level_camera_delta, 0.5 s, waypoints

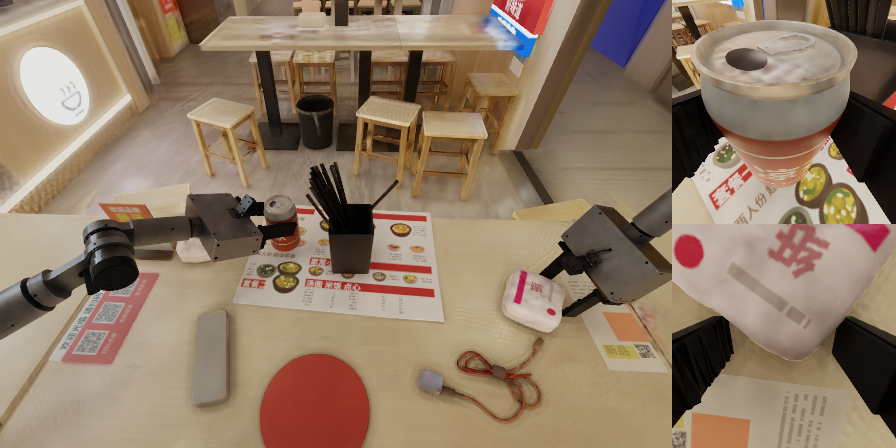R 419 545 332, -27 96 -3, -8 0 100, 72. L -127 466 465, 73 43 53, 59 0 -81, 66. Base. Camera 579, -2 72 69, 100 2 0

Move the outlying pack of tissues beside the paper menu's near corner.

R471500495499500508500 L502508501500500500490 B500500500
